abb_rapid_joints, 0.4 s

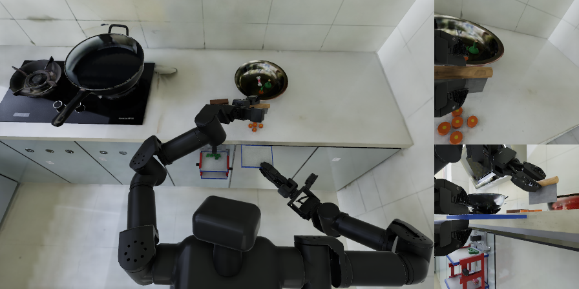R joints -20 -88 65 -129 -147 -7 36, 394 -163 -9, 71 71 0, -1 1 -100, 7. L joints -79 15 -68 -87 2 41 -38, 641 -135 98, 57 -61 -56, -70 0 -71, 20. Camera -13 26 961, 47 1 -88, 3 -100 0
T_ROB_R: MoveAbsJ [-20.1,-87.6,64.9,-129.4,-146.8,-6.9,35.8], vmax, fine, tool0;
T_ROB_R: g_MoveTo 7.1;
T_ROB_L: MoveAbsJ [-78.8,14.9,-68.3,-87.2,2.4,41.2,-38.4], vmax, fine, tool0;
T_ROB_L: g_MoveTo 19.9;

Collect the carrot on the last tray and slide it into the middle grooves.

T_ROB_R: MoveAbsJ [-20.9,-86.0,63.8,-127.9,-146.9,-6.1,34.4], vmax, fine, tool0;
T_ROB_R: g_MoveTo 0.0;
T_ROB_L: g_MoveTo 6.3;
